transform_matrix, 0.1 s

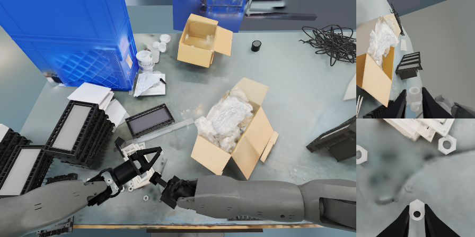R 298 107 19, 18 30 -94, 86 -51 1, 18. L 377 133 273, 60 -80 1, -24 -17 96, 18. Base. Head 0 58. Camera 160 62 819, 53 1 -85, 2 -100 0
right matrix: 0.471 0.863 0.182 0.298 0.811 -0.505 0.296 0.107 0.348 0.008 -0.938 0.019; gripper: 0.018
left matrix: 0.766 -0.240 0.596 0.377 0.572 -0.170 -0.803 0.133 0.294 0.956 0.007 0.273; gripper: 0.018
base: 0.000 0.000 0.000
head: 0.000 1.016

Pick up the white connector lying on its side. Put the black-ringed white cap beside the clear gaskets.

right matrix: 0.471 0.862 0.185 0.298 0.808 -0.506 0.301 0.110 0.353 0.007 -0.935 0.015; gripper: 0.013
left matrix: 0.761 -0.245 0.601 0.378 0.580 -0.159 -0.799 0.133 0.291 0.957 0.021 0.275; gripper: 0.013
